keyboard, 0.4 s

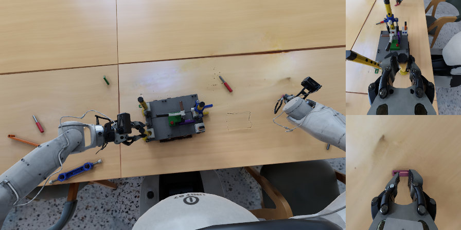R 601 876 265, 42 78 46, 74 0 -67, 23. L -118 704 83, 88 44 15, 17 -1 -99, 24. Camera 909, 0 98 21, 100 0 0

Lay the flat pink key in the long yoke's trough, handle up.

R> x23 L> d6 w1 x24
